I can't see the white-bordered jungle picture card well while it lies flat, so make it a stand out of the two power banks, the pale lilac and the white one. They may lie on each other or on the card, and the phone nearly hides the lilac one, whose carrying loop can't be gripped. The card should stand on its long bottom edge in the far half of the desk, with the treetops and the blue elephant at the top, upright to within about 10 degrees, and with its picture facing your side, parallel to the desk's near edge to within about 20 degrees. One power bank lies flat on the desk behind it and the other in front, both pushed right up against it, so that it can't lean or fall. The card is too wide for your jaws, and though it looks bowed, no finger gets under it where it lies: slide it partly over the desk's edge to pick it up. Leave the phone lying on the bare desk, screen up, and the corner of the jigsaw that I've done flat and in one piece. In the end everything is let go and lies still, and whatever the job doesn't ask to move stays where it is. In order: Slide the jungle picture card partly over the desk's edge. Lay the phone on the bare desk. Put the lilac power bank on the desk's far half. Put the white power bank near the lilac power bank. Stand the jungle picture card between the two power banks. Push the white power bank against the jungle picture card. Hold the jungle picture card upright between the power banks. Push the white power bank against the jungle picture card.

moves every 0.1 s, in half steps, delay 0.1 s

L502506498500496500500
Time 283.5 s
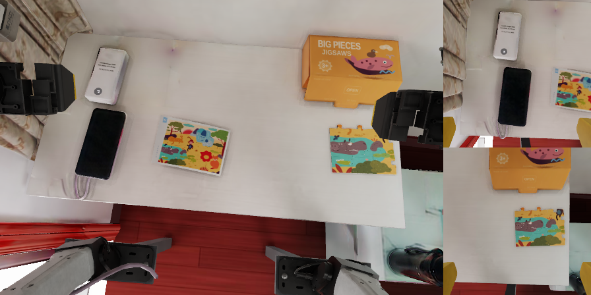C575 R571600288502588547600501494094 L430599300503587548600500494094

L504512498498490498500
L507520495496480497500
L509520495497472494500
L509528495495462493500
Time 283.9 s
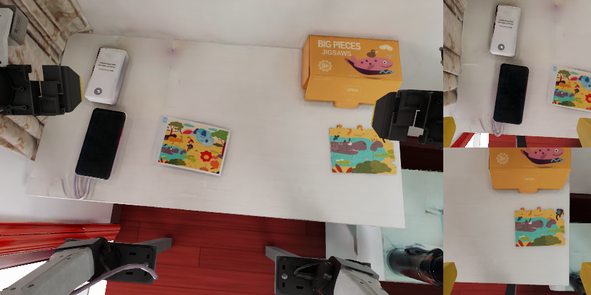C575 R571600288502588547600501494094 L432602300503589545600497499094

L508532497495454491500
L508544501491448489500
L507554505487444490500
L508554503487444490500
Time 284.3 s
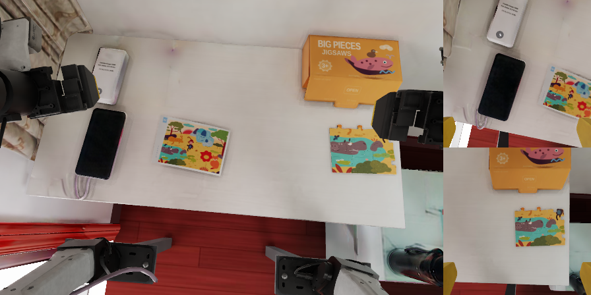C575 R571600288502588547600501494094 L435609299500592539598493518094

L508556503487444492500
L510552501489444491500
L510548499491442493500
L512544499493442493500
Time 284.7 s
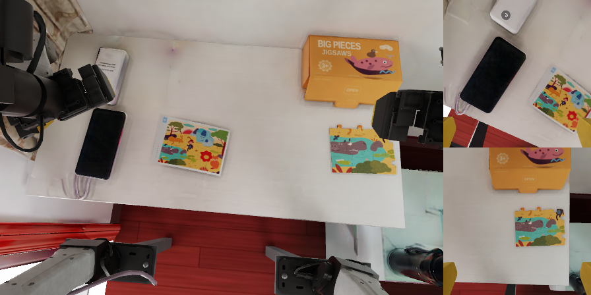C575 R571600288502588547600501494094 L438618299496595530590490543094

L512542499493444493500
L512540499495444491500
L514542498495444491500
L516542498493444491500
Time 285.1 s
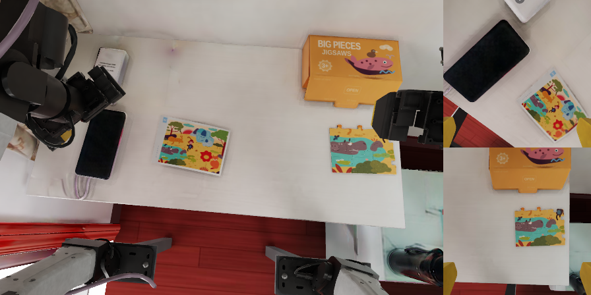C575 R571600288502588547600501494094 L441625298494597524575489565094

L516542498493444491500
L516546498493444493500
L518548496491444493500
L520552496491444493500
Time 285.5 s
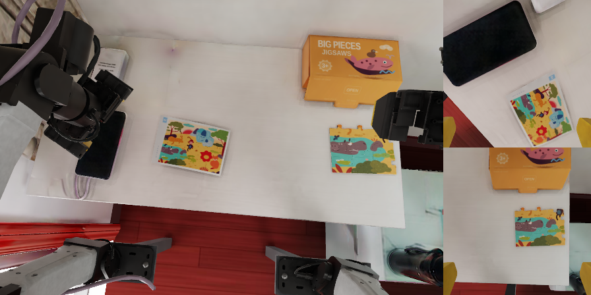C575 R571600288502588547600501494094 L444632297494598517555489583094

L522552497491444491500
L524552495491444491500
L525552493489446489500
L527552493489446489500
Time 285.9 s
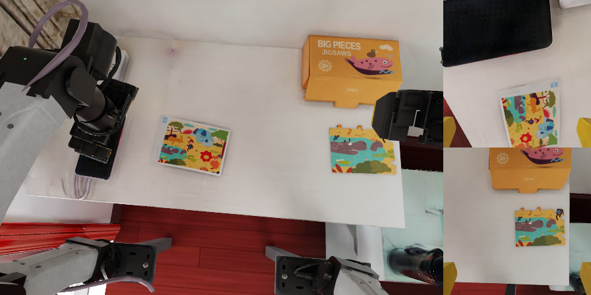C575 R571600288502588547600501494094 L448640297494599510531493595094

L529552492489446489500
L529550492489448489500
L527548491489452489500
L521534493493464493500
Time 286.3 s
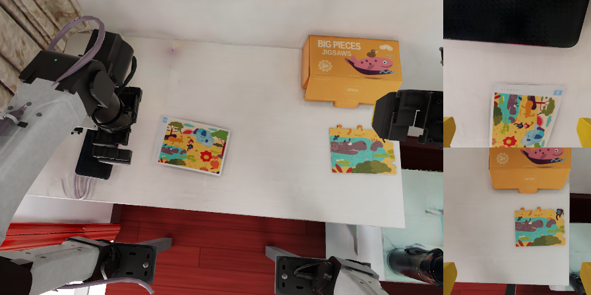C575 R571600288502588547600501494094 L452648296497600502506498600094

L515532492495474495500
L513530494496480497500
L511532495496484497500
L509524495496490497500
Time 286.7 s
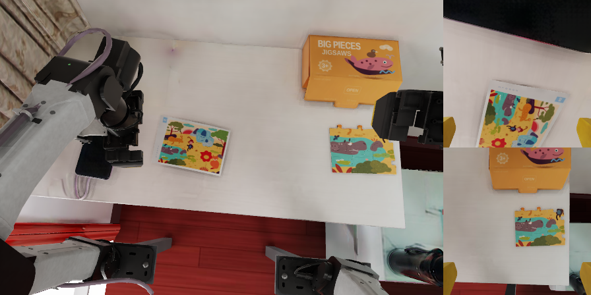C575 R571600288502588547600501494094 L454653295499600500492500600094

L505520495496494498500
L505520495
L503524496
L503522496
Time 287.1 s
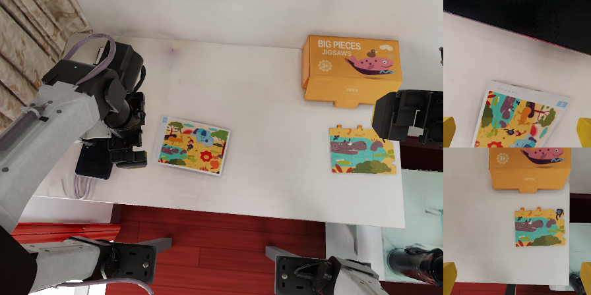C575 R571600288502588547600501494094 L454656295500600499489501599094

L503520496
L503518496
L503514496
L503512496
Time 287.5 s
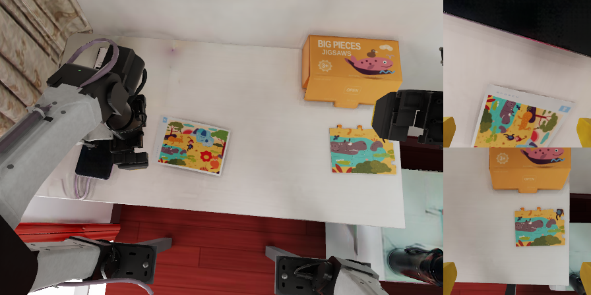C575 R571600288502588547600501494094 L454658295500600499488501599094

L504510498
L504508498
L504508498
L504506498
L506506497
L506506497
L504506498
L504506498
L504506498
L504506498
L504506498
L504506498
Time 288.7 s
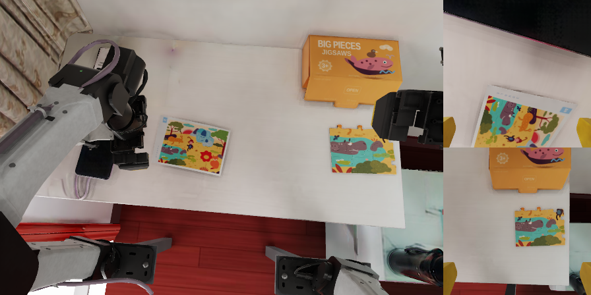C575 R571600288502588547600501494094 L454658295500600499488501599094

L502504498
hold
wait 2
L502512498
L505522495500498498500
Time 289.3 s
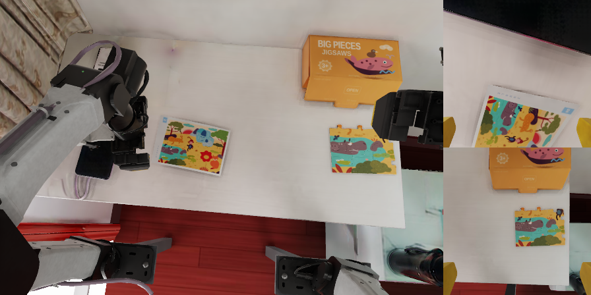C575 R571600288502588547600501494094 L454659295500600498489501599094

L507542491
L509554489
L507560487
L505558487
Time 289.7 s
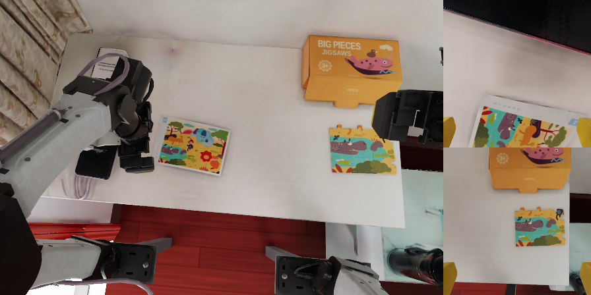C575 R571600288502588547600501494094 L456666295500600499488501599094

L503550492
L501544494
L502530496
L502520498
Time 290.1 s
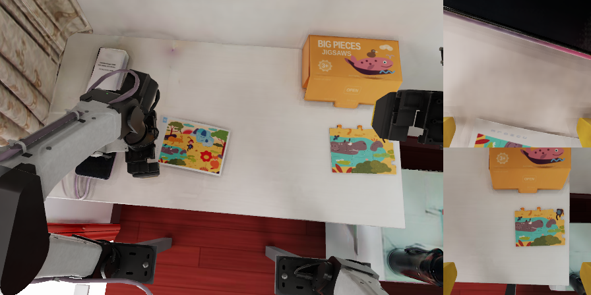C575 R571600288502588547600501494094 L456675294501600499488501599094

L509508507
L516502516500502500500
L523500523500506500500
L527498527500508500500
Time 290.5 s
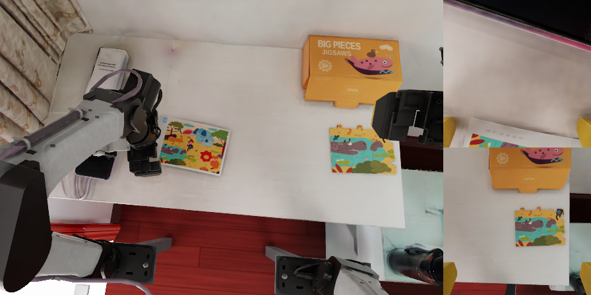C575 R571600288502588547600501494094 L457675295500600499487501599094

L528498529500514500500
L526498529500520500500
L522498532500524498500
L520498532500526498500
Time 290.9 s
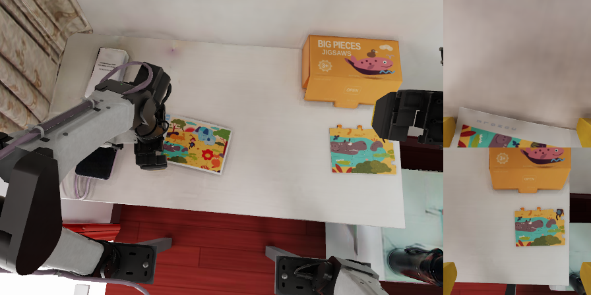C575 R571600288502588547600501494094 L461675299499600499492500600094

L522500532500528498500
L522500532502528498500
L524500529502530498500
L525500527500530500500
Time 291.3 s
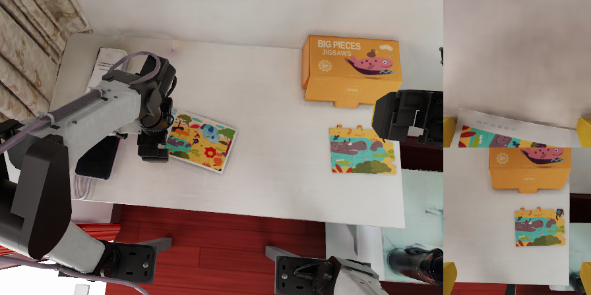C575 R571600288502588547600501494094 L463675303500600500502500600094

L528500529500530500500
L528500529500530500500
L525500527500530498500
L525500527500530498500
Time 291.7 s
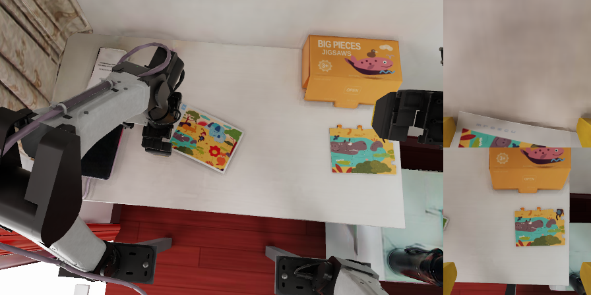C575 R571600288502588547600501494094 L467675307500600500514500599094

L527500525500530498500
L529500525500530500500
L531500524500530500500
L531500524500530500500
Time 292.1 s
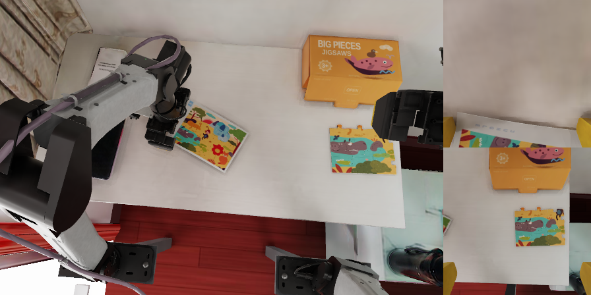C575 R571600288502588547600501494094 L470675311500600500526500596094

L531500524500530500500
L531500524500530498500
L533500524498530498500
L535500522498530498500
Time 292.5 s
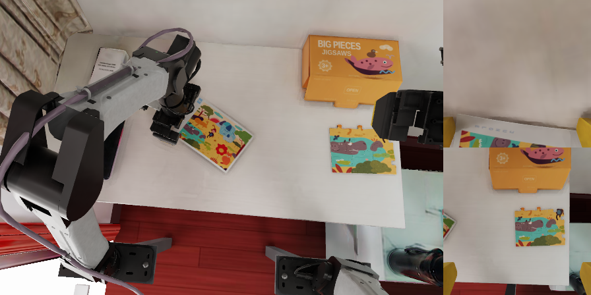C575 R571600288502588547600501494094 L474675314500600500538500593094

L537500522500532500500
L538500518500532500500
L538500518500532500500
L536500518500532500500
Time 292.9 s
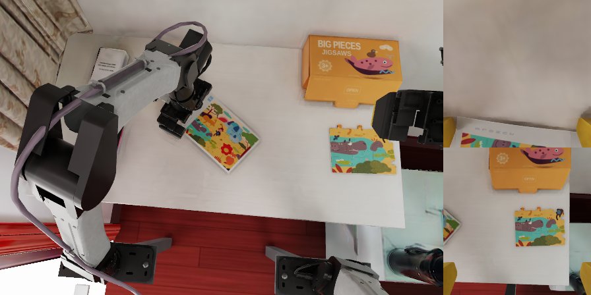C575 R571600288502588547600501494094 L480675317500600500550500587094

L538500518500532500500
L538500516500534500500
L542500515500534500500
L542500513498534500500
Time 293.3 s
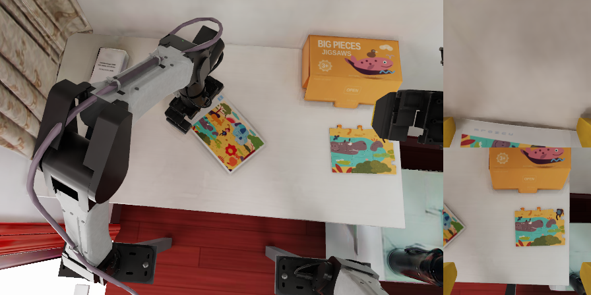C575 R571600288502588547600501494094 L485675319500600500561500579094

L544500513498534498500
L544500513500536498500
L545502509500538498500
L547502506500538500500
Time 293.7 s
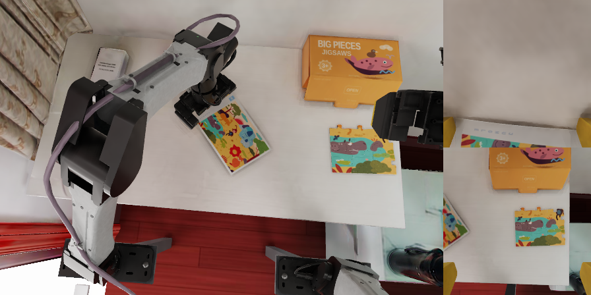C575 R571600288502588547600501494094 L492675321500600500572500569094

L551500506500538500500
L551500504500538500500
L551502502500538500500
L550502500500538500500
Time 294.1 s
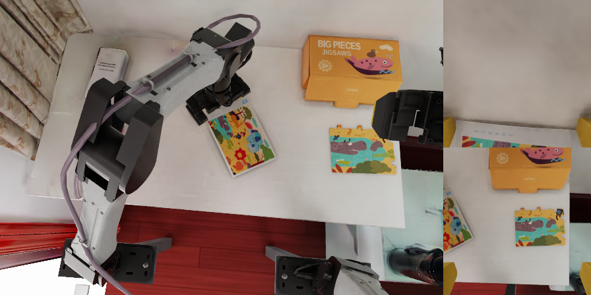C575 R571600288502588547600501494094 L499675322500600500583500556094

L550502498500540500500
L550502496500540500500
L550502494500540500500
L549502492498540500500
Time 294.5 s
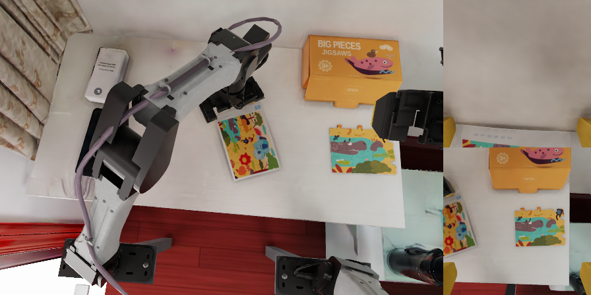C575 R571600288502588547600501494094 L507675321500600500591500541094

L549502490498540500500
L549502488500540498500
L549502486500540498500
L546502482500540500500
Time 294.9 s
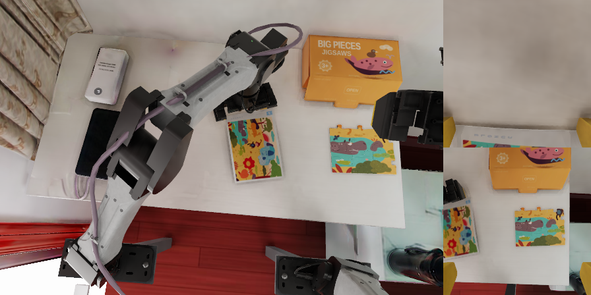C575 R571600288502588547600501494094 L514675319500600500597500524094

L548502482500540500500
L548502480500540500500
L546502478500540500500
L544502477500538500500
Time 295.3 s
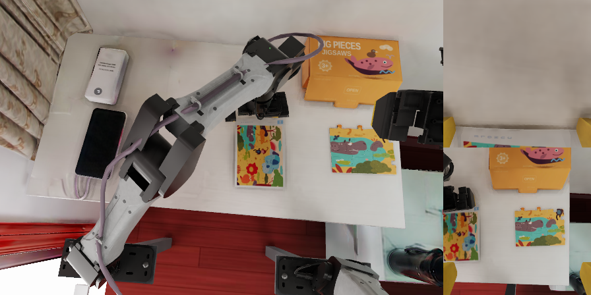C575 R571600288502588547600501494094 L521675316500600500600500506094

L541502475498538500500
L541502473498538500500
L531498472500536498500
L523492471502532496500
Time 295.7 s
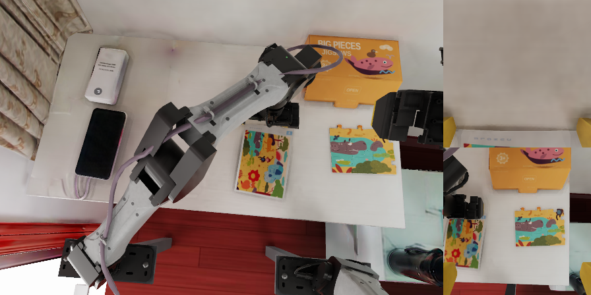C575 R571600288502588547600501494094 L528675311500600500599500489094

L506492469502526498500
L498494464500522498500
L495494458498518498500
L491494457496516500500
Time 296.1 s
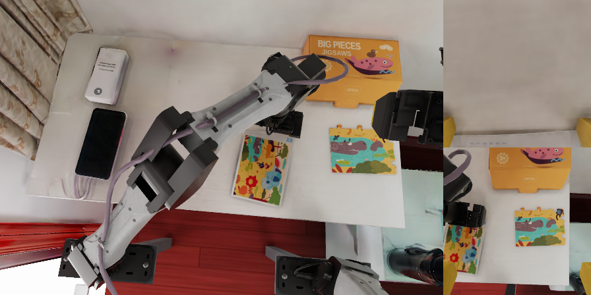C575 R571600288502588547600501494094 L528675308501600502598500478094

L487494457496514500500
L487494459496514498500
L485494461498514498500
L483494462498514498500
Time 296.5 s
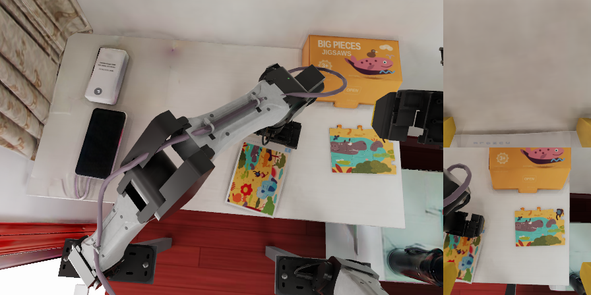C575 R571600288502588547600501494094 L527675302501600502596500472094

L483494462496514500500
L483494462496512500500
L489494473496510498500
L489494475496510498500
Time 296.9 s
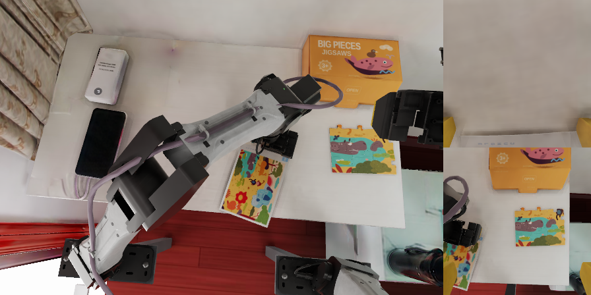C575 R571600288502588547600501494094 L524675298500600502595500468094

L489494477498510498500
L489494473498510500500
L491494477498508500500
L492494481498508498500
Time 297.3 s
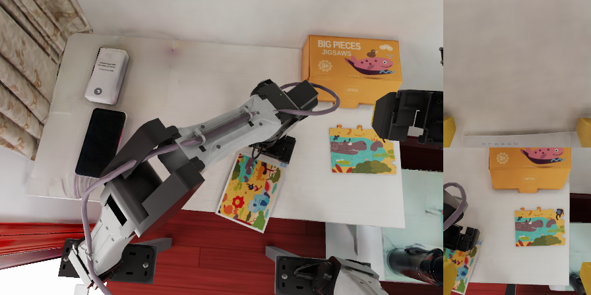C575 R571600288502588547600501494094 L523675295500600501594500465094

L491494479498508498500
L489494477496508500500
L489494479496508500500
L492494483498506498500
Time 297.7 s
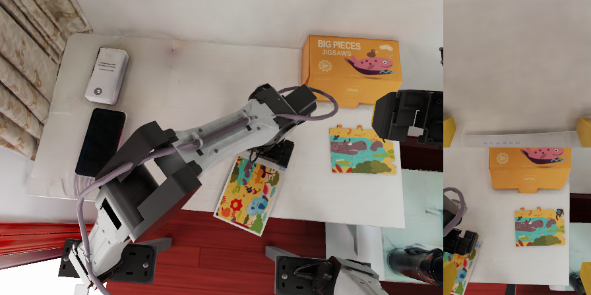C575 R571600288502588547600501494094 L522675293500600501593500463094

L494494487
L497494488
L497494490
L497494490
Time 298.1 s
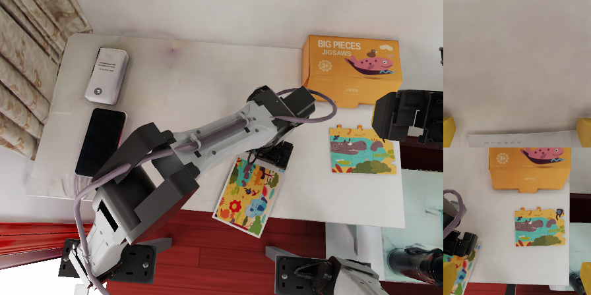C575 R571600288502588547600501494094 L521675292501600502593500463094

L497494490
L499494492
L502494496
L502494496
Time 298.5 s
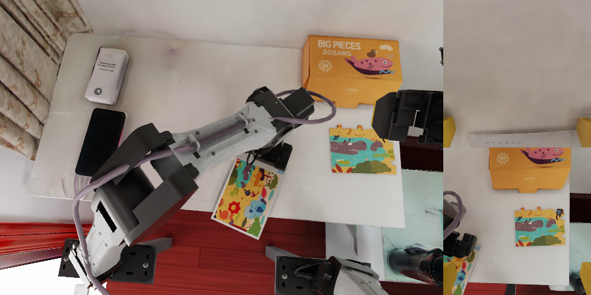C575 R571600288502588547600501494094 L521675292501600501592500462094

L502494496
L502494498
L502494498
L502494498
L502494498
L502494496
L502494498
L502494498
L497494490500504498500
L494494483
L492494485500506500500
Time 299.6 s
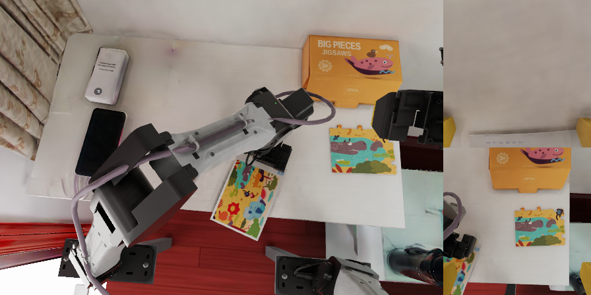C575 R571600288502588547600501494094 L520675291501600500592500461094

L495494489
L495494491502506498500
L493494489
L495494493
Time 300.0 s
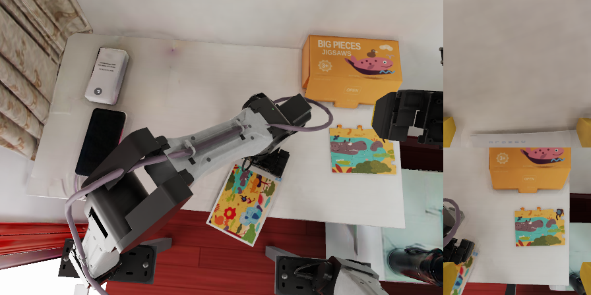C575 R571600288502588547600501494094 L519675288500600500591499458094

L497494494
L498494496502504500500
L498494498
L500496500
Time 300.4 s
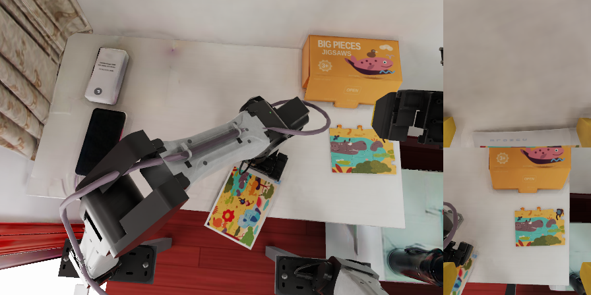C575 R571600288502588547600501494094 L518675286501600499590499457094

L500496502
L500496502
L500494502
L500494502
L500496504
L500496504
L500496504
L500494504
L500494504
L500496504
L500496504
L502492516504498500500
L503488526
L502486534
L505484542504498500500
L508456549507496495500
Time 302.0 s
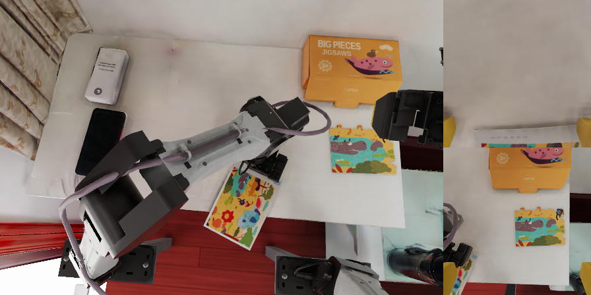C575 R571600288502588547600501494094 L518674286500600498590499456094

L507430556509496493500
L488420552509496493500
L474412550509496493500
L448426540507494495500
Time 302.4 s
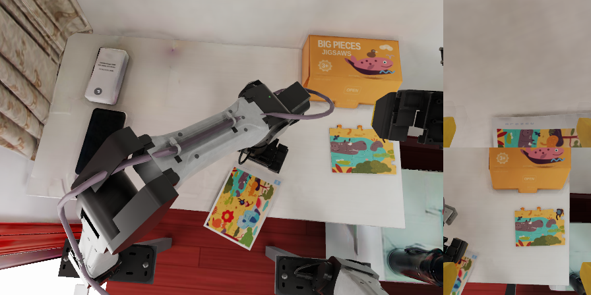C575 R571600288502588547600501494094 L515668290499600497590499457094

L438440536507494495500
L424458523504494498500
L413472517500494502500
L412472519502494500500
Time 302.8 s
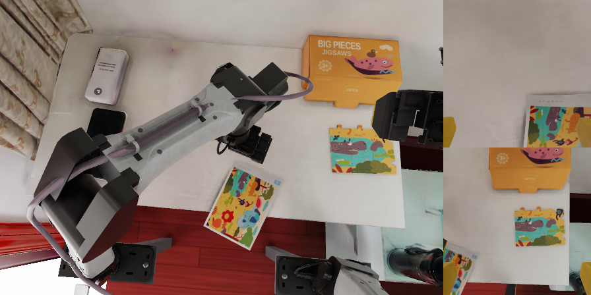C575 R571600288502588547600501494094 L505661293500600498592499460094

L418470522504494498500
L418468522504494498500
L416472520504494500500
L422478518504494500500
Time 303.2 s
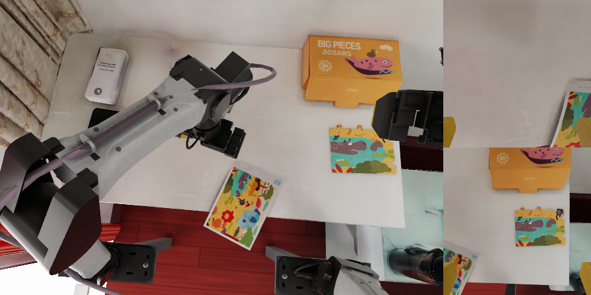C575 R571600288502588547600501494094 L491658294500600496594499465094

L420478518504494500500
L416478518504494500500
L418478518504496502500
L417478516504496502500
